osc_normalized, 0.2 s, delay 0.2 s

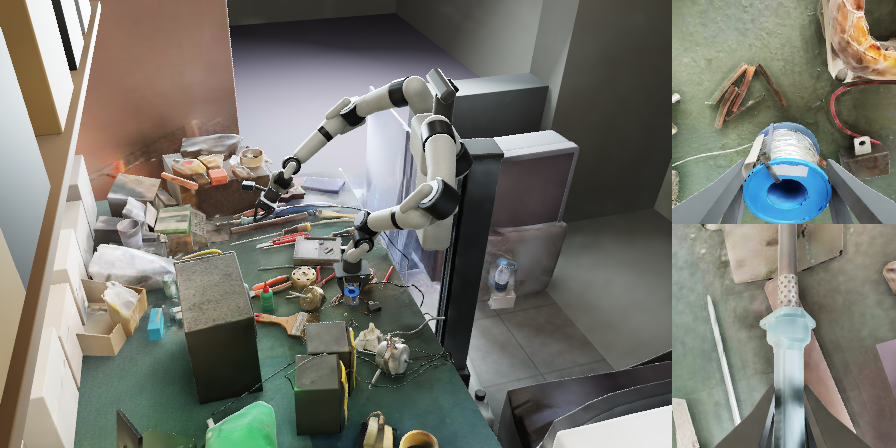R 567 -212 53, 57 13 -81, -9 -97 -21, 16. L 278 226 60, 1 0 -100, -100 -4 -1, 48. Camera 461 1584 1244, -8 -82 -56, -99 10 0

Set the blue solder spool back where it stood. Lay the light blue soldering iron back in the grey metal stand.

[0.129, -0.026, -0.021, -0.004, -0.014, -0.043, 1.00, -0.002, 0.010, -0.064, -0.002, 0.001, -0.005, 0.90]
